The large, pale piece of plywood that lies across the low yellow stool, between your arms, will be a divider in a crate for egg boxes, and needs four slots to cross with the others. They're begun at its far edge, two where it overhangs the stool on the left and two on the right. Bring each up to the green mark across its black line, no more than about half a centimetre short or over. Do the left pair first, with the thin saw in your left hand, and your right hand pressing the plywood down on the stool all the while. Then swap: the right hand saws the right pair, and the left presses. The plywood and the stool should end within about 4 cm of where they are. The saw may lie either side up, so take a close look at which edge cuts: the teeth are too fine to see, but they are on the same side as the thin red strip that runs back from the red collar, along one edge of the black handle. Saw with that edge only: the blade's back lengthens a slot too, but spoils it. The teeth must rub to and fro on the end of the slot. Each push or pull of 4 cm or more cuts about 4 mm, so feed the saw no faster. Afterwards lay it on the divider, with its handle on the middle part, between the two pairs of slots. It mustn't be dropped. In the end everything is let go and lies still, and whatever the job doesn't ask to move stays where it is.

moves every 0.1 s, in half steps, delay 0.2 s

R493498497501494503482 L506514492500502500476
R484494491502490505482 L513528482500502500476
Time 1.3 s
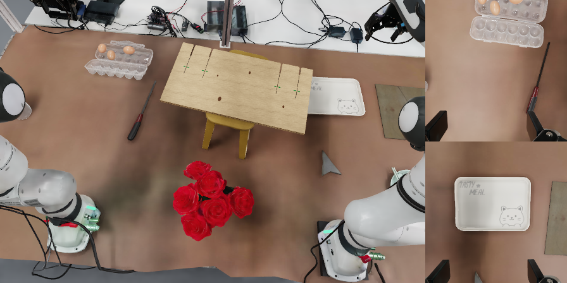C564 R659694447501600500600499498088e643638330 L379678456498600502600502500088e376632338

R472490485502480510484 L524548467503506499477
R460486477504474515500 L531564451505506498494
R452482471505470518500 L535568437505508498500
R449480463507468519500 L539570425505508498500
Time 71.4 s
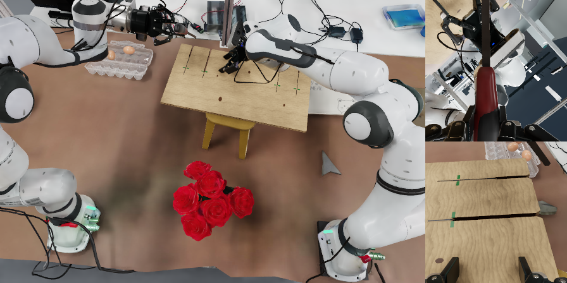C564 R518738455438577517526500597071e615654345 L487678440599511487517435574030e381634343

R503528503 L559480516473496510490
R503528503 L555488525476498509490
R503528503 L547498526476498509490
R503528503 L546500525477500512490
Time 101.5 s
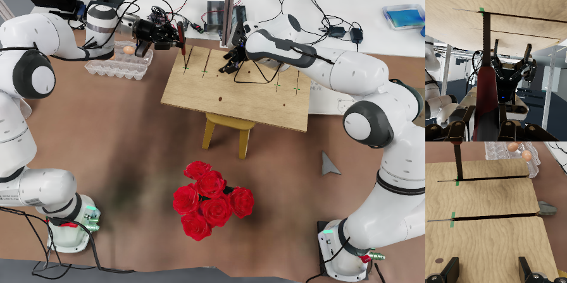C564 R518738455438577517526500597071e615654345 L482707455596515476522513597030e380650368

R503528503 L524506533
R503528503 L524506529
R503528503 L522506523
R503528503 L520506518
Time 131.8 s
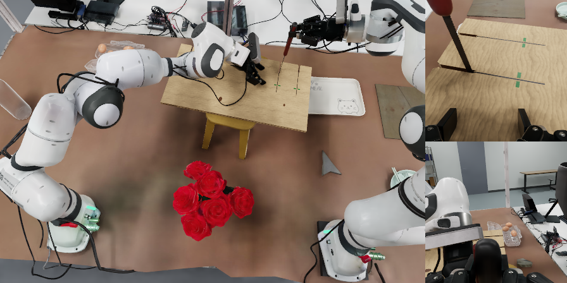C564 R578692454406526522524507597031e639636326 L563737440573568501501501400071e424674366

R502512496496492500490 L504528502
R500458487503492499490 L504528502
R497416477511492496490 L504528502
R498394466513494495490 L504528502
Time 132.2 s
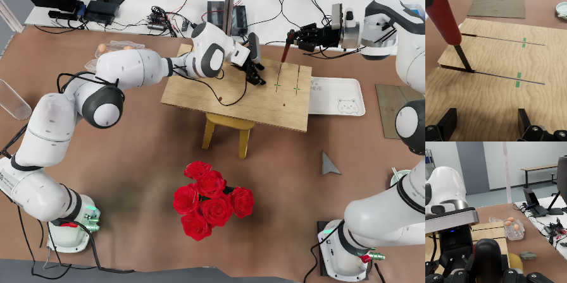C564 R578697455406526520523510597031e639637327 L563737440573568501501501400071e424674366

R497390454517494492490 L504528502
R494394445517494492490 L504528502
R498460462508494493490 L504528502
R502528481496494494490 L504528502
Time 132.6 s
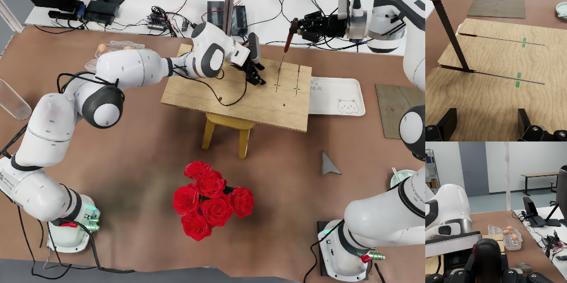C564 R577680453406524522523501597031e639635323 L563737440573568501501501400071e424674366

R505562494491494496490 L504528502
R507594503486494496490 L504528502
R508606510484494497490 L504528502
R509584509488494497490 L504528502
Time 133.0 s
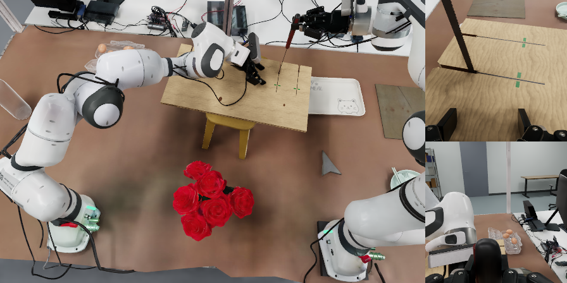C564 R577683452406525522523504597031e639634322 L563737440573568501501501400071e424674366

R508588506487494499490 L504528502
R506590505487494499490 L504528502
R504568502489494499490 L504528502
R501518487499492497490 L504528502
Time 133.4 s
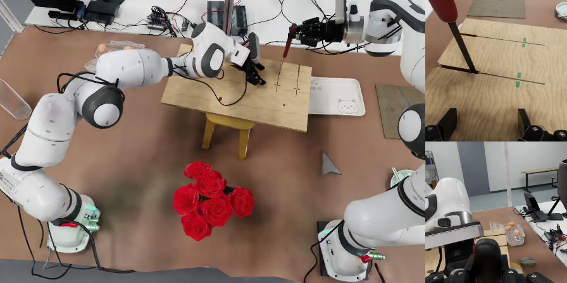C564 R578693454406526520524510597032e639636326 L563737440573568501501501400071e424674366

R497464472509492495490 L504528502
R496420465516492494490 L504528502
R494396455520494494490 L504528502
R494392447521494492490 L504528502
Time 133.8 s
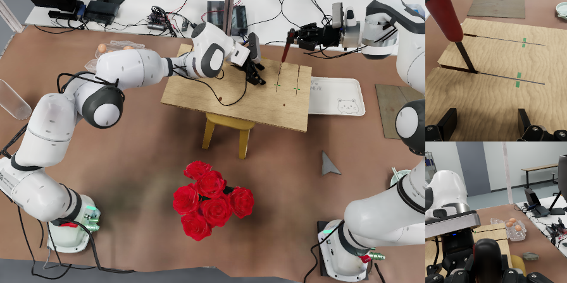C564 R577692454405525520523509597032e639636325 L563737440573568501501501400071e424674366

R493398439521494492490 L504528502
R497464459508494493490 L504528502
R501528483498494495490 L504528502
R503562497491494496490 L504528502
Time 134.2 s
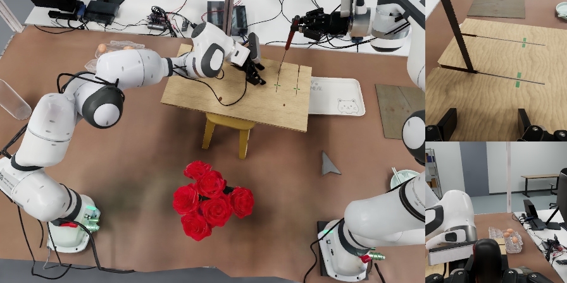C564 R576676450406525522523500597032e638633320 L563737440573568501501501400071e424674366

R506594507486494498490 L504528502
R508606512483494499490 L504528502
R507584508487494499490 L504528502
R506586505487494499490 L504528502
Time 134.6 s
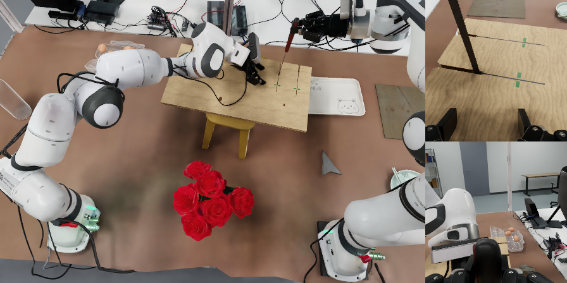C564 R577685450406525521523506597032e639634321 L563737440573568501501501400071e424674366

R506584505487494499490 L504528502
R505564502492494498490 L504528502
R501514487501494498490 L504528502
R499464473511494496490 L504528502
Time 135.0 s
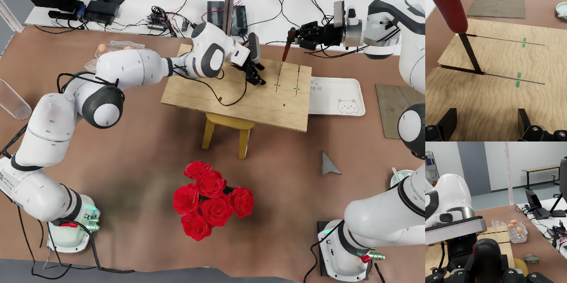C564 R577697452405526519523513596031e639636325 L563737440573568501501501400071e424674366

R497422463518494495490 L504528502
R496398456520494494490 L504528502
R494390447523494493490 L504528502
R493396439521494492490 L504528502
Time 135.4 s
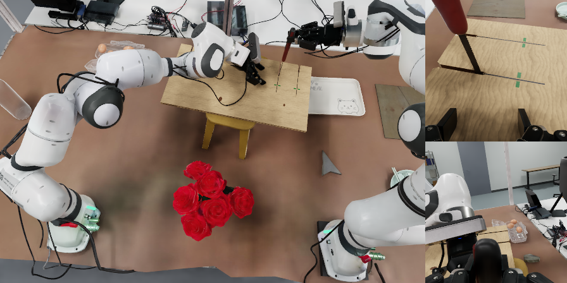C564 R577689451406526520523509597031e639635323 L563737440573568501501501400071e424674366

R499464460510494493490 L504528502
R503528484498496495490 L504528502
R505562498493496497490 L504528502
R506592507486496498490 L504528502
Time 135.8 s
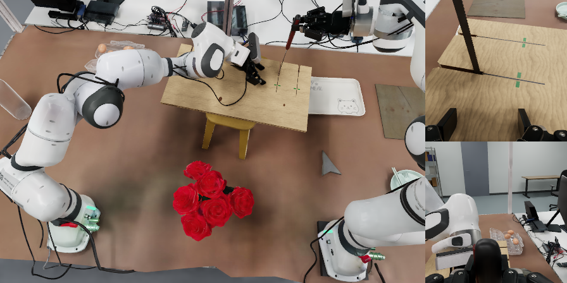C564 R576676447406525522523500597031e638632317 L563737440573568501501501400071e424674366

R507604514485494500490 L504528502
R507584510489494499490 L504528502
R507586508489494499490 L504528502
R506586505488494501490 L504528502
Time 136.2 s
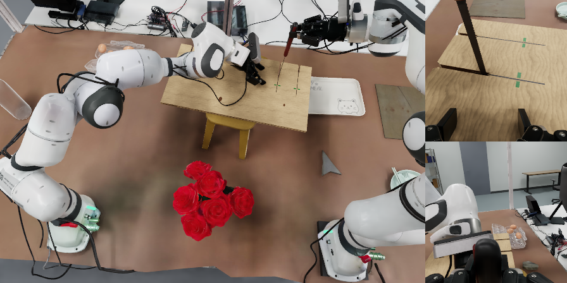C564 R576690449406526520523509597031e639634321 L563737440573568501501501400071e424674366

R505564502491494500490 L504528502
R502512490501494498490 L504528502
R498460475511494496490 L504528502
R498418466518494495490 L504528502
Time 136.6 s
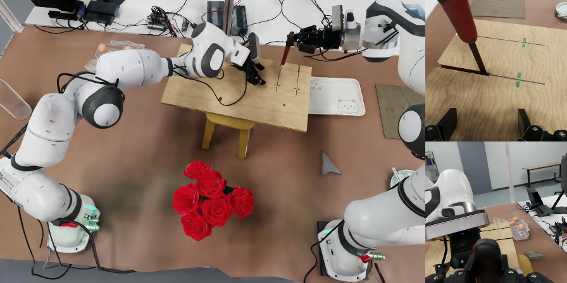C564 R577698450405527519523514596031e639635324 L563737440573568501501501400071e424674366

R496394456522494495490 L504528502
R493390448523494493490 L504528502
R492396441523494493490 L504528502
R496462461509494495490 L504528502
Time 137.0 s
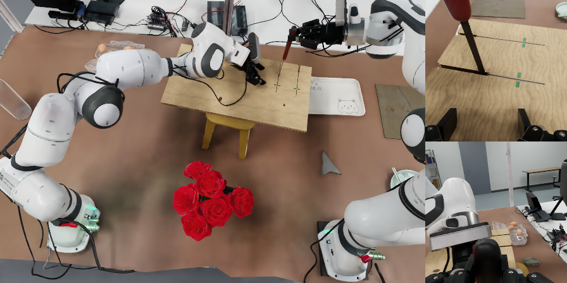C564 R576684449406526521523505597031e638634320 L563737440573568501501501400071e424674366

R503526484497496497490 L504528502
R506560496492496498490 L504528502
R506590507487496499490 L504528502
R507602514485496500490 L504528502
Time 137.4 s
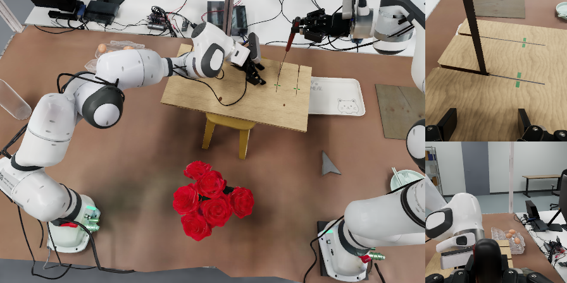C564 R576678445406526522523502597031e638632315 L563737440573568501501501400071e424674366

R506580511489496499490 L504528502
R507584510489496499490 L504528502
R506584507488496501490 L504528502
R505564504493494501490 L504528502
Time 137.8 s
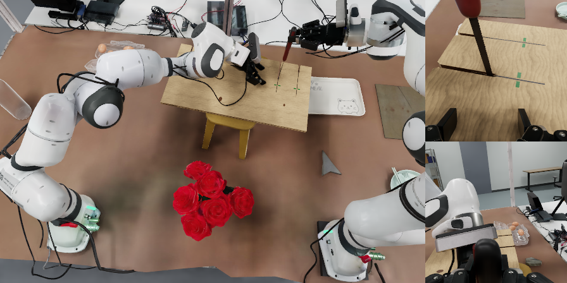C564 R576691447406527520523510597031e638634320 L563737440573568501501501400071e424674366

R502514490503494499490 L504528502
R497462477510494498490 L504528502
R495418467519494498490 L504528502
R495394458522494495490 L504528502
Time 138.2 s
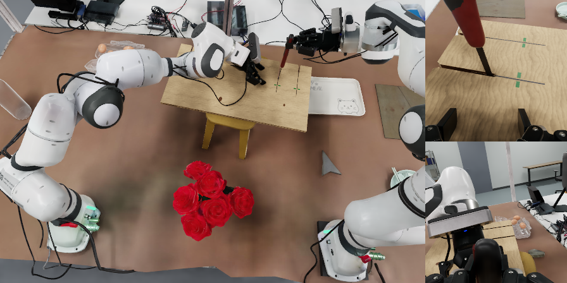C564 R576697448406527519523513596031e639635322 L563737440573568501501501400071e424674366

R493388448524494496490 L504528502
R492392441523496493490 L504528502
R496460461511496496490 L504528502
R502524486499496497490 L504528502
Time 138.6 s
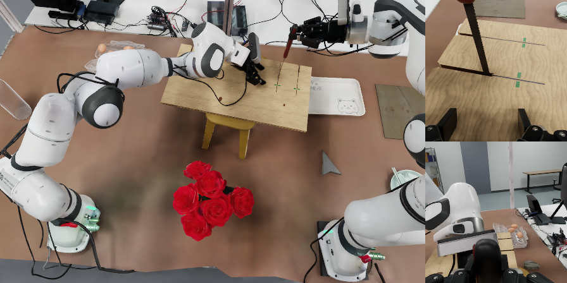C564 R576680445406526521523502597031e638632316 L563737440573568501501501400071e424674366

R504558500492496498490 L504528502
R506588511487496500490 L504528502
R506596516487496500490 L504528502
R506580511489496499490 L504528502
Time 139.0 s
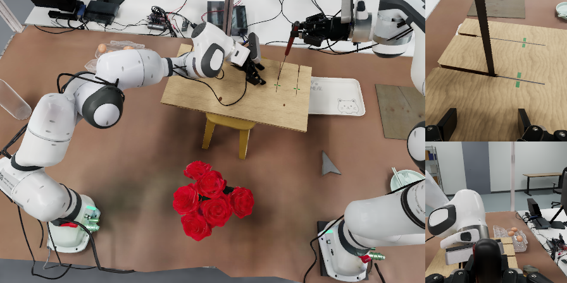C564 R575681444406526521523504597031e638631314 L563737440573568501501501400071e424674366

R505572509491496500490 L504528502
R506560507493496501490 L504528502
R505552504495496502490 L504528502
R504538502 L504528502
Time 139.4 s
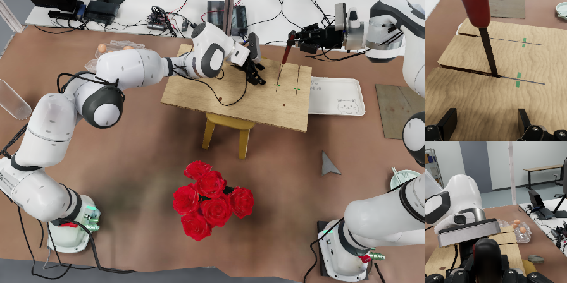C564 R576693445406527519523511597031e638633320 L563737440573568501501501400071e424674366

R503530499 L504528502
R501524498500496500490 L504528502
R503516503 L504528502
R505512509 L504528502
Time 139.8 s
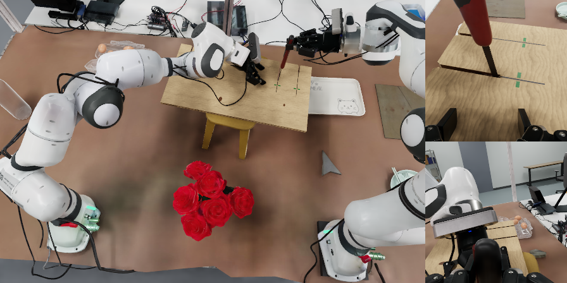C564 R576697446406527518523514596031e639634322 L563737440573568501501501400071e424674366

R506510516 L504528502
R506508520 L504528502
R508508526 L504528502
R507508523 L504528502
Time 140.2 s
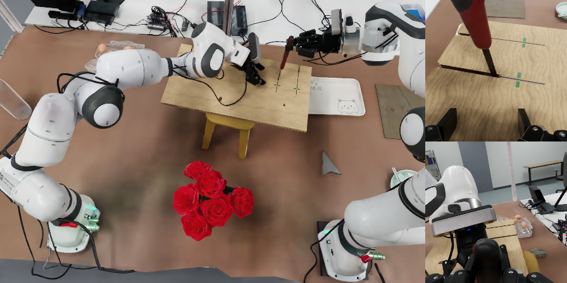C564 R576698447406527518523514596031e639635323 L563737440573568501501501400071e424674366

R507508519 L504528502
R505506513 L504528502
R506506507 L504528502
R505504504 L504528502
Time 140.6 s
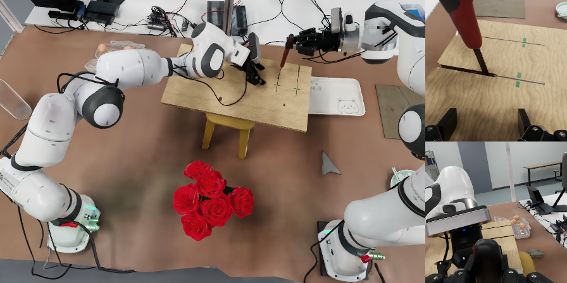C564 R576699449405527519523514596031e639636325 L563737440573568501501501400071e424674366

R505504502 L504528502
R505504502 L504528502
R505506502 L504528502
R504506500 L504528502
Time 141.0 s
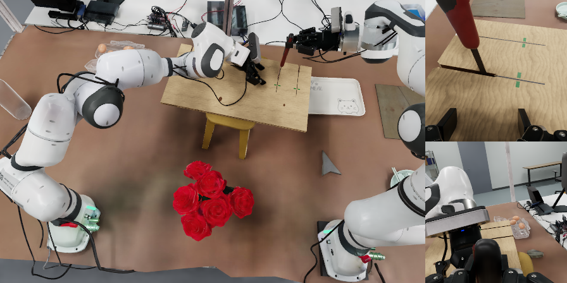C564 R577698450405527519523514596031e639636326 L563737440573568501501501400071e424674366

R503506497 L504528502
R500504496 L504528502
R500502496 L504528502
R500502496 L504528502
